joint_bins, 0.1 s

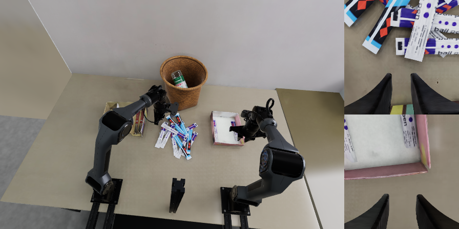R joints -4 94 -59 0 62 -1, 273 -333 129, -1 0 -100, -13 -99 0, 28. L joints -29 120 -95 1 63 73, 387 85 91, 10 -6 -99, -98 15 -10, 20. Camera -153 4 926, 56 2 -83, 8 -100 3

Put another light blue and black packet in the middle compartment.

128 128 128 128 128 128 70 120 137 115 128 130 155 64
